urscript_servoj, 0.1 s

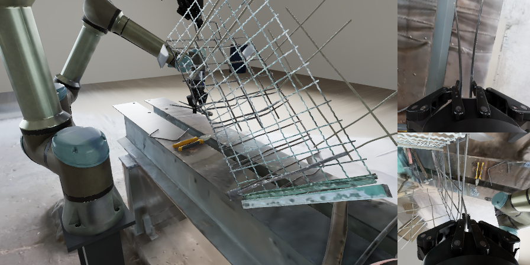R joints 111 -94 84 -107 -109 6, 505 -62 487, 51 -15 -85, -13 96 -25, 7. L joints 68 -58 89 -122 -91 59, 658 177 60, 0 0 -100, 99 16 0, 36. Camera -71 -892 472, 52 76 -39, 82 -57 0
servoj([1.9364, -1.6416, 1.4696, -1.8707, -1.9100, 0.1068]) # right
rq_move(235) # right
servoj([1.1790, -1.0057, 1.5609, -2.1307, -1.5796, 1.0340]) # left
rq_move(149) # left

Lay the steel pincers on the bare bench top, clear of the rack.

rq_move(255) # right
servoj([1.2848, -1.0267, 1.5983, -2.1459, -1.5790, 1.2104]) # left
rq_move(255) # left
